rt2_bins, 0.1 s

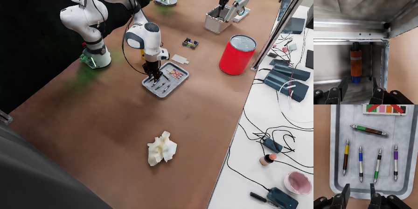R 441 -519 75, 0 0 -100, 99 -11 0, 39. L 560 346 171, -5 -22 -97, -21 -95 23, 45. Camera 841 -1129 868, -29 48 -83, 86 52 0

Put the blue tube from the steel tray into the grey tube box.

0 128 128 127 128 128 128 144 128 128 128 128 128 128 122
